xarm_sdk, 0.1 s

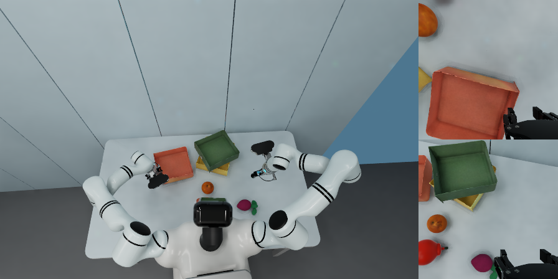R 315 -265 252, 24 4 -97, 18 -98 0, 62. L 410 263 120, 23 2 -97, -45 89 -9, 39. Camera -153 10 1371, 52 -3 -85, -8 -100 -1
right.set_servo_cartesian([314.7, -265.1, 251.8, 180.0, -14.0, 10.1])
right.set_gripper_position(850)
left.set_servo_cartesian([409.9, 263.2, 120.1, -174.9, 12.1, -152.3])
left.set_gripper_position(539)

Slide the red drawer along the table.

right.set_servo_cartesian([314.6, -265.1, 252.0, 180.0, -14.0, 10.1])
left.set_servo_cartesian([417.9, 261.5, 112.2, -177.5, 13.9, -161.2])
left.set_gripper_position(541)
